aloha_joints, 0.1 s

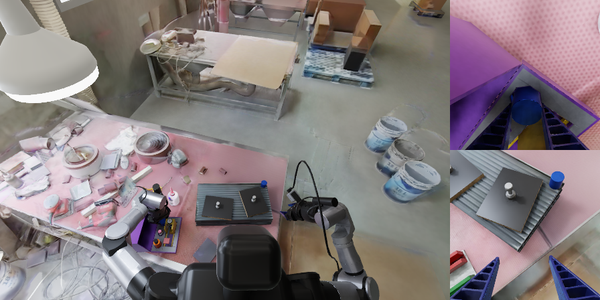R joints -13 -56 -19 -122 -76 87 -101, 398 -294 250, 52 39 -76, 60 -80 0, 61. L joints -60 64 -68 -67 85 66 37, 424 375 41, 6 4 -100, 56 -83 0, 36. Camera -73 43 1234, 66 -3 -75, -2 -100 2
[-1.052, 1.122, -1.185, -1.175, 1.482, 1.151, 0.649, 0.35, -0.233, -0.979, -0.329, -2.122, -1.321, 1.520, -1.769, 0.59]

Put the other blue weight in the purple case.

[-1.049, 1.118, -1.186, -1.168, 1.482, 1.147, 0.653, 0.21, -0.233, -0.979, -0.329, -2.122, -1.321, 1.520, -1.769, 0.60]
